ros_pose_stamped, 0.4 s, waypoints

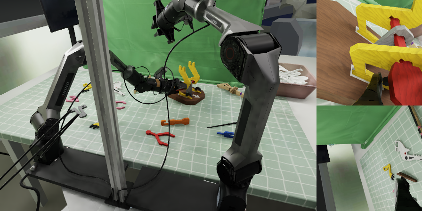R 360 30 364, 60 60 -53, -28 -46 -84, 23. L 479 -51 77, 68 -66 -32, -32 -66 68, 57. Camera -390 -207 531, 81 25 -54, 29 -96 0
right_pose: {position: {x: 0.3604, y: 0.0304, z: 0.3636}, orientation: {x: -0.827, y: 0.283, z: -0.214, w: 0.435}}
right_gripper: {position: 0.0232}
left_pose: {position: {x: 0.4788, y: -0.0511, z: 0.0774}, orientation: {x: 0.812, y: 0.014, z: 0.414, w: 0.412}}
left_gripper: {position: 0.0567}

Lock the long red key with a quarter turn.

right_pose: {position: {x: 0.3605, y: 0.0305, z: 0.3636}, orientation: {x: -0.827, y: 0.283, z: -0.214, w: 0.435}}
right_gripper: {position: 0.0231}
left_pose: {position: {x: 0.4765, y: -0.0509, z: 0.0767}, orientation: {x: 0.834, y: -0.064, z: 0.458, w: 0.301}}
left_gripper: {position: 0.0583}
